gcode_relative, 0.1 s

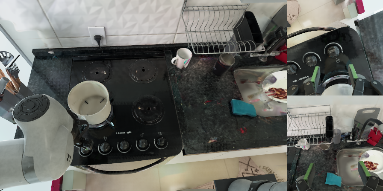R 347 -620 444, 83 1 -56, -1 -100 -2, 85. L 246 188 105, 0 0 -100, 34 94 0, 58. Camera 81 -6 776, 46 -9 -88, -10 -99 5

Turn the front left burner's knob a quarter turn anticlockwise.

M2
